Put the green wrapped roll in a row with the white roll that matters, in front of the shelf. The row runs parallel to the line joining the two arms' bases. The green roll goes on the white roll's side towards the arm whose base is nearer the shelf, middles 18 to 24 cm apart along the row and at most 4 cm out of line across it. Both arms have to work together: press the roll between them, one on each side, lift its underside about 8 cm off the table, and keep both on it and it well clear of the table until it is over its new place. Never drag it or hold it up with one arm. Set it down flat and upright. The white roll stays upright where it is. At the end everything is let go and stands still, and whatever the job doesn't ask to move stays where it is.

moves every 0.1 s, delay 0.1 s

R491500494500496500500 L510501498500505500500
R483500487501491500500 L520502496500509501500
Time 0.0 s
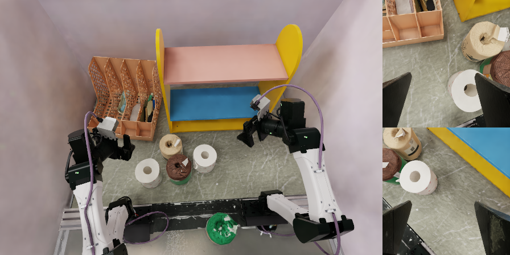C560 R550672349437556554570512570091 L429682341529553579595494469090

R469501474502484500500 L538504492501517501500
R457501462503477499500 L550505488501522502500
R450501450504473499495 L558508482501525502500
R449500445504472499495 L560506479503526502500
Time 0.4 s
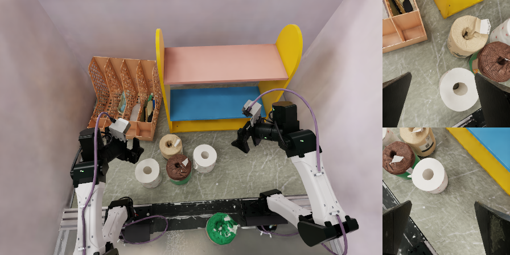C560 R540672342429556543558511581090 L441684339544555571587494451090

R455503441504474499495 L558505474504524501495
R460504441503477500500 L556503473504522500495
R469505441503480500500 L551503470504519500494
R475504442503483501500 L548503468503517499500
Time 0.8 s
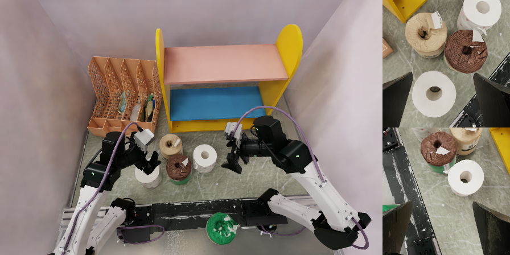C560 R526674320420556520528507596085 L462687330563556554567497425085

R484506444504486501495 L542504465503514499500
R490508445503488502495 L538504464503512499500
R498511449503491502500 L534504462503510498500
R503512453502493502500 L531505462503508498500
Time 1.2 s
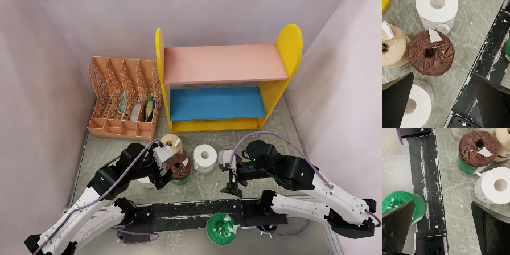C560 R522677299418557502505504600081 L477690316573557537546499411083

R508514459502495503500 L527506461503506497500
R510518465501497502500 L524506461502504496500
R512521471501499503500 L523507461502502496500
R513521475501501503500 L522507460502501495500
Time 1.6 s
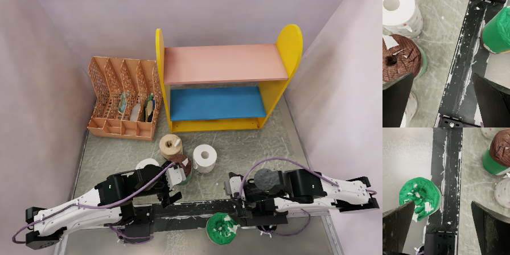C560 R527683282418557490489502599081 L486694299577559524529501404083

R512523480500502504500 L524511458501500495500
R512525483500503504500 L525513456501499495500
R511530488499505504500 L530521454500498495500
R511533489499505505500 L533526451500497495500
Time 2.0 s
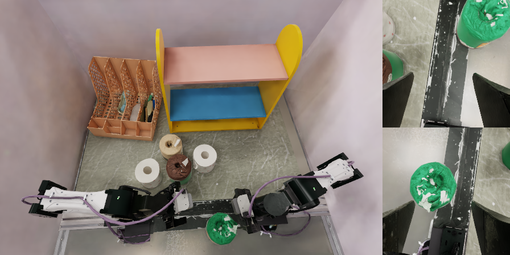C560 R534693272420558483480500598081 L492699282579559515517503401083

R509536494499506505500 L535526456499496493500
R507537497498507505500 L537522462498494491500
R502530502497509505500 L534513474497493490500
R499524503497509505500 L530505481496493489500
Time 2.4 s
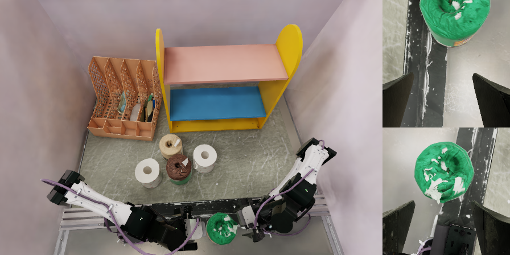C560 R540707268421559480475499597081 L500713266576563513511507401083

R496510504497508505500 L521496490496494489500
R494501502497507505500 L514493496496495491500
R494495502497506505500 L508492500497495493500
R494495501498505505500 L506493501498496494500
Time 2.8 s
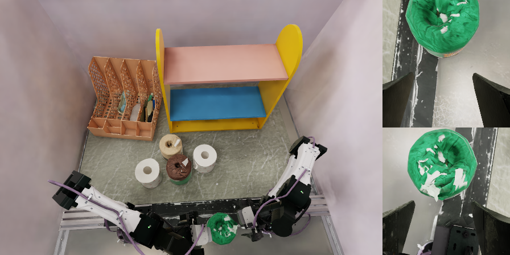C560 R540713269420558483479499598081 L505714262579559514514505401083

R495495500498503504500 L505495502499496495500
R495496500498503504500 L504495502499496495500
R496497501499502503500 L503496502499497496500
R497498501 L501498501
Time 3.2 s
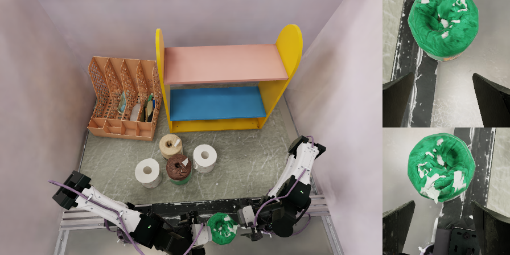C560 R540712269418556484481500598081 L506713263581557516517503401083

R498499500 L501498501
hold
hold
hold
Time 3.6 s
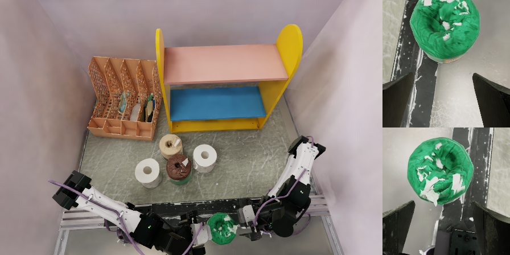C560 R539712269417554485482500598081 L506713263581556517518503402083

hold
R500507500 L502506499
R500514499 L506513499
R501522498 L509522499
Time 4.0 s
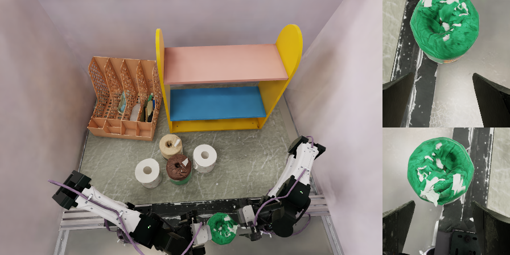C560 R539713269417554485482500598081 L507713263582555516518502402083

R501525497 L512529499
R501524497 L513531499
R500522496 L515529500
R496517496497501501500 L518521500
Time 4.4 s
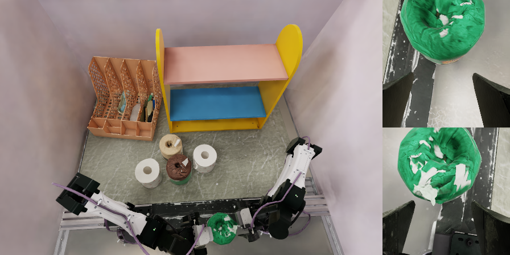C560 R539720269418556485481498598081 L508720262581556517519503402083

R493513496497501501500 L519516500
R490506496497501501500 L520510500
R488502494 L519506501
R488499491498496500500 L518504501500503501500
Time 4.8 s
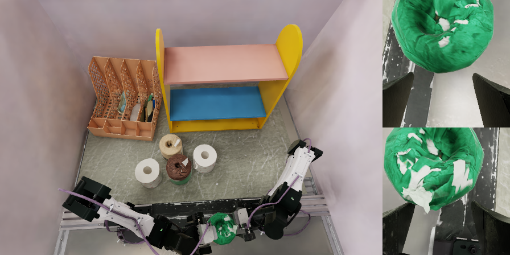C560 R537726269417554488486499599081 L513727263581555518520502402083

R488500490499495500500 L518501500500503501500
R490500489500494499500 L518498498500503500500
R491500489500494499500 L519495497500503499500
R494498490500494499500 L517492497500503498500
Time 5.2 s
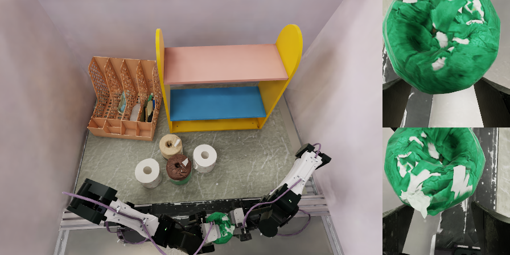C560 R534726269417554488486500599081 L515729265580557518520503402083

R495495492500495500500 L516489497499503498500
R497489493499496501500 L515483497499502498500
R497484494499497501500 L514477497499502497500
R498472494499497501500 L514467497499502497500
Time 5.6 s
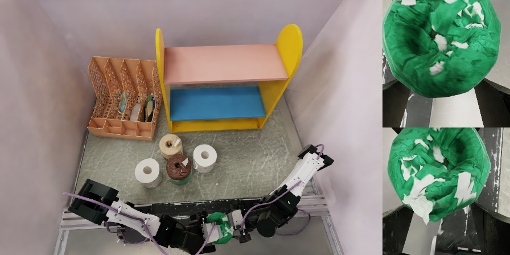C560 R533726268418555487484500599081 L515729265579558518519504402083

R498461495 L514457497498502496500
R498452495 L513447497498502496500
R497450496 L512443497498502496500
R497455497 L511448498499502496500
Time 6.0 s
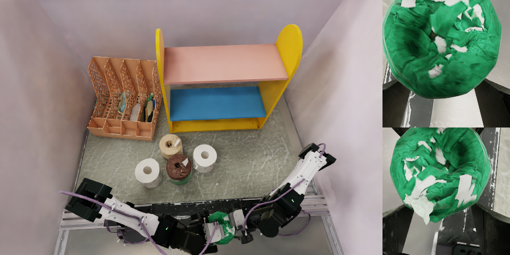C560 R533718267418556486482500598081 L516722264579559518519504402083

R497460498 L511453498499502496500
R497469498 L511462498499502496500
R497475499 L511467498498502496500
R497481499 L510474498498502496500
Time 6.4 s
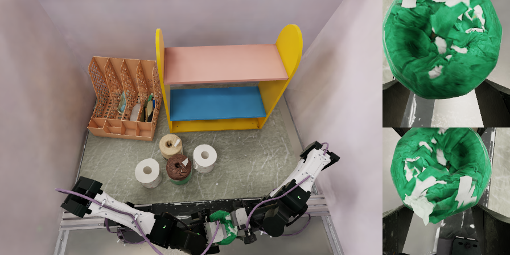C560 R534709267419556485482500598081 L516713264579559518519505402083

R497485499 L511477498498502495500
R497486498 L511479497498502495500
R497487498 L511480497498502495500
R497487498 L511480497498502495500
R497487498 L511480497498502495500
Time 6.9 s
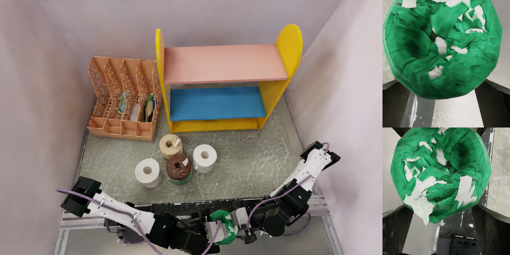C560 R534708267419556485482500598081 L516712265578559518519505402083

R497488498 L510481497498502495500
R497491498 L509484497498502495500
R496494498 L509487496498502495500
R496496498 L509489496498501495500
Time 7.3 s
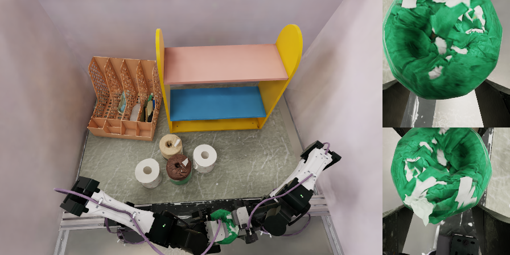C560 R534706267419556485481500598081 L517709265578560517518505402083

R497497498 L509490496499501495500
R497497498 L509490496499500495500
R497497498 L509490496499500495500
R496497498 L509491497498500495500
R496497498 L509491496498500495500
R496497498 L508491496498500495500
R496497498 L508491496498500495500
R497497498 L508492496499500495500
R497497498 L508491497499500495500
R496497498 L508491497498500495500
R496497498 L508492497498500495500
R497497498 L508492496498500495500
R496497499 L507492498498501495500
R495497501 L506492500498501495500
R494497505499502502500 L504492504499502495500
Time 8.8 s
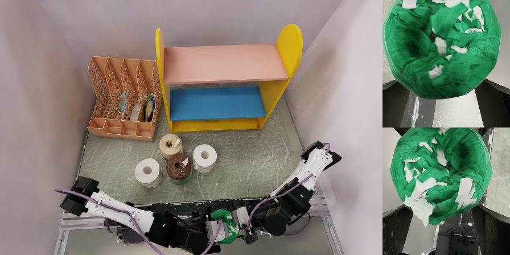C560 R534706267419557484481500598081 L517709265579560517518505402083

R492497508499502502500 L502492508499503495500
R490496512499503502500 L500493512499504495500
R489495514498503503500 L499494514498505495500
R490495515498503503500 L499494515498505494500
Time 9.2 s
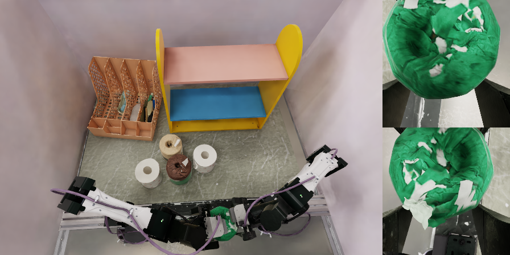C560 R532707270420558487483499599081 L515708268578560515515505401083

R490495515498502503500 L500495514498506494500
R491496514499501503500 L500496514497506494500
R491497514499501503500 L501498513497506494500
R492497514499500503500 L502498513497507494500
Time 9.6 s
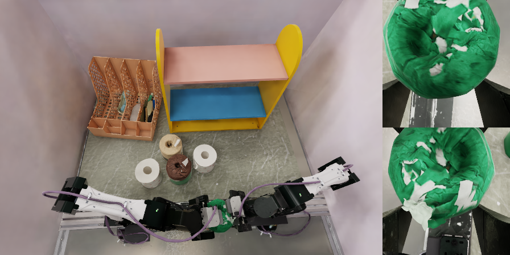C560 R530706276419558491488500599081 L513707275579560513512506401083

R493497513499500503500 L503498513497507495500
R494498514499500503500 L504498513497508495500
R495498514499500503500 L505499513497508495500
R496497514499500503500 L506499513497509495500
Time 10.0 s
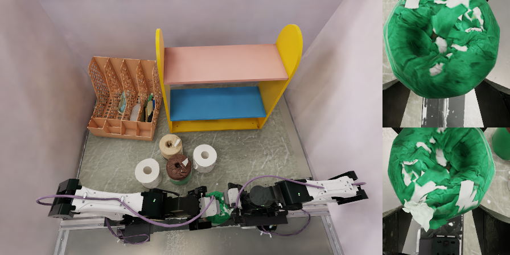C560 R529706283419559495494499600081 L512707283579560510508505400084

R497497514498500503500 L507499513496509495500
R498498513498499503500 L508500512496509495500
R499498513498499503500 L510500512496510495500
R501498511498498502500 L512501511496511495500
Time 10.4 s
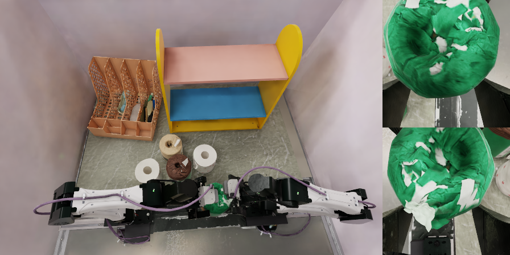C560 R529706291418558501501499600081 L512706291580559507505505400084

R503499510498498502500 L513502510496511496500
R505500509498497501500 L515502508496512497500
R506499508497497501500 L516500507496512498500
R507499507497497501500 L517500506496513498500
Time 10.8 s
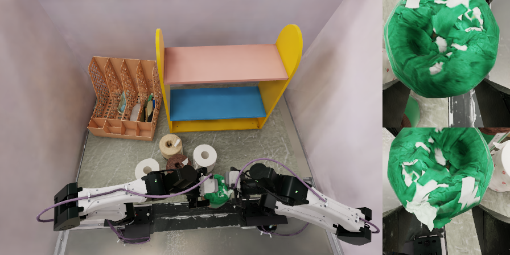C560 R531706298418557508508497600081 L514707300581558504501505400084

R507499506497496502500 L518500505495513498500
R508499505496496502500 L518500504495513498500
R509499503496495502500 L519501503495513498500
R509499502495495502500 L520501502494514498500
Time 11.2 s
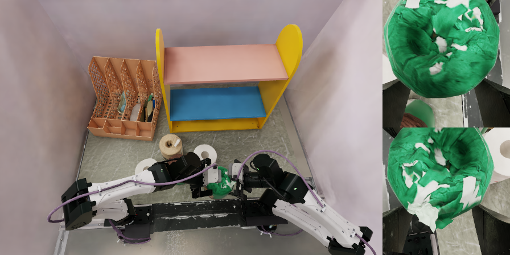C560 R535706306420558515515496599081 L517707309582558502498506400084

R509500500495494503500 L520502500494515499500
R510500499495495503500 L521502499493515499500
R510500498494494504500 L521502498493515499500
R511500497494494504500 L521503497492515499500
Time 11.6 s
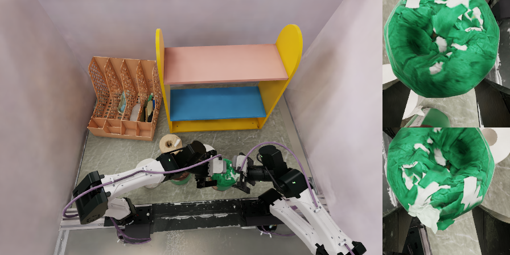C560 R540705314422559521521494597081 L523706317582557499493508401084

R511500497493494505500 L521504496491516500500
R510501496493494506500 L522506495490516501500
R509500494493494508500 L521508493490516502500
R508499494493494509500 L521509492489516503500
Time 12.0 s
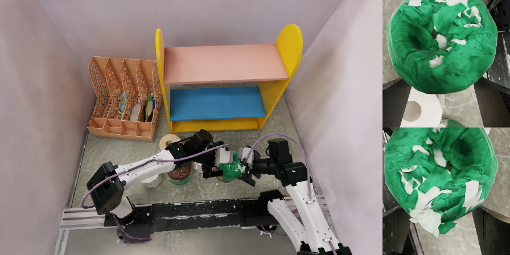C560 R548706322426562527528492596081 L531705326583556496488510401084

R507497494493494510500 L520510491489516503500
R506495495494494511500 L521512493488516504500
R505493497494495513500 L521514494488516505500
R503491497495495515500 L520517495488516506500
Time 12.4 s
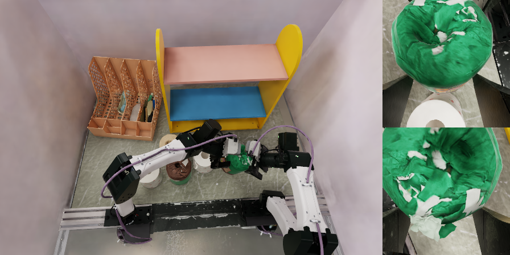C560 R558708329430565530533491594081 L540703334584554491482512402084

R501489498495496516500 L519519496488515506500
R497488497495496517500 L516521495488514507500
R495487498495497517500 L513522494487513508500
R492487497495497517500 L510524493487511509500
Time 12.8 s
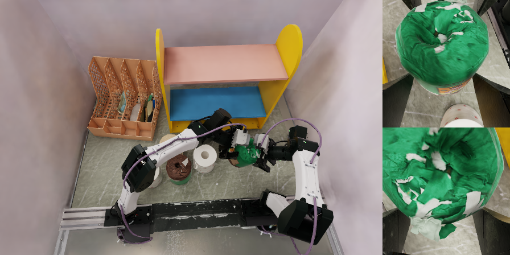C560 R568709337432566531534491593081 L550701343584552484474513404084

R489486497495498517500 L507525492487510510500
R487485496494498518500 L504526491486509510500
R485485495494499518500 L503528490486509511500
R482486493493499519500 L500529487486508511500
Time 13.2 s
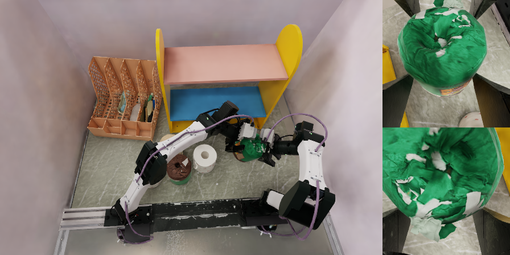C560 R575709343433566533535489593081 L558700349584551480469515406084

R479486490493499519500 L497530485486507512500
R476487487493499519500 L493532481485506512500
R474489486493499519500 L491533480485505512500
R471496483493499519500 L488541477485505511500
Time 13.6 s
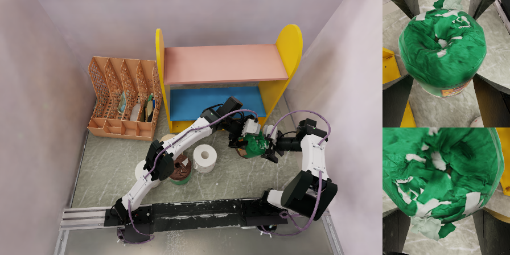C560 R578710346433566533535489593081 L562700353583551478466515407084

R470502482493499519500 L487548476485504511500
R470512482493499518500 L487557476486504511500
R469520481493500518500 L487563475486504511500
R470523483494500518500 L487558475487504510500
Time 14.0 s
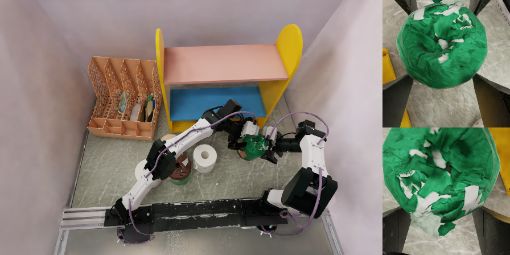C560 R578714346432566532535491593081 L561708353582553477465513407084

R471522484495500518500 L488553476488504508500
R472518485495500518500 L488548477489504508500
R472514485495500517500 L488545477489504508500
R472509485495500517500 L488540476489504508500
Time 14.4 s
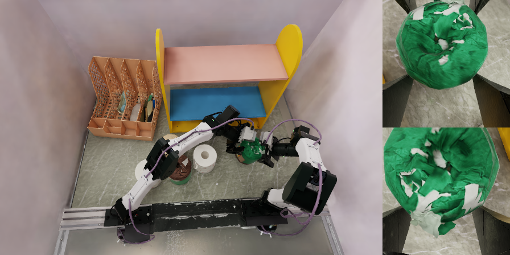C560 R578724346431566531534491593081 L561718353581553476465511407084

R472505484495500517500 L488541476488503508500
R471503482494500517500 L486541475487503509500
R471502480493500518500 L485541475487503509500
R471498480493500518500 L485538474487503510500
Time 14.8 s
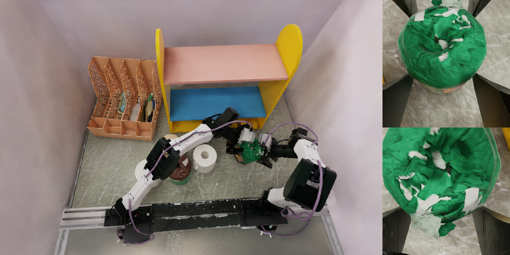C560 R579728347432566532534489593081 L562721353582552476465514407084

R471496480493500518500 L485536474487503510500
R470495478492500518500 L483535474486503511500
R470494478491500517500 L482535474486503512500
R470494478491500517500 L482536473486503512500
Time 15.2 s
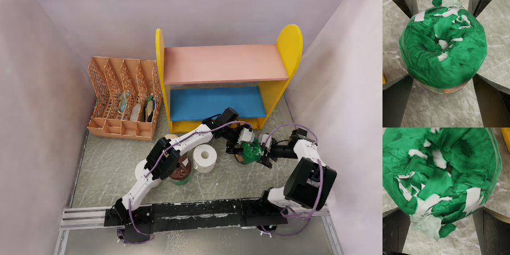C560 R579729347432565533534488593081 L562721354583551477465515408084

R470494477491500517500 L483536472486503512500
R471494478491500517500 L483535474486502512500
R473493478491500515500 L484531475488502512500
R478492482492500513500 L488524477490502510500
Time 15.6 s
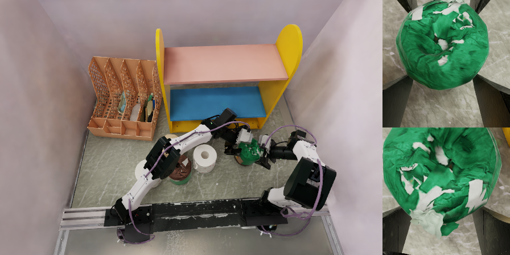C560 R577730346429562533535491593081 L560724353582552475464511407084

R481491485493500511500 L491519479491502509500
R484492487494500509500 L492516482492502508500
R488493490495500507500 L494513485494501506500
R491494493496500506500 L497511488495501505500
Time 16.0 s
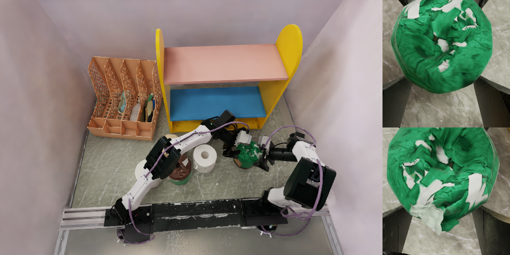C560 R574729343425559530535496594081 L558727351579554471463505407084

R493495496497500504500 L499509491497501503500
R495495499499500503500 L500506495
R497496502 L502505498
R498496503 L503504500
